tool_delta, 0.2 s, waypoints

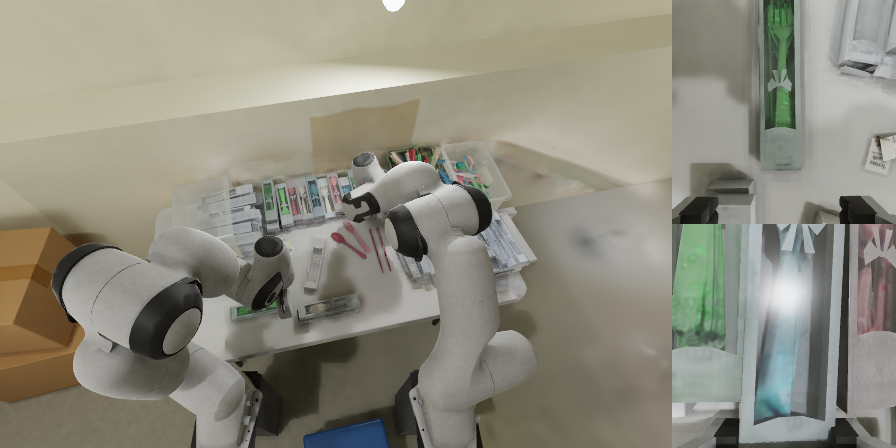R 122 1099 786, 18 98 4, 96 -18 20, 40. L -173 1042 440, 0 100 0, -19 0 98, 63. Camera 1148, -1 84 55, 100 2 0

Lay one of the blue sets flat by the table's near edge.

R455493450501499506460 L490537501500500515507
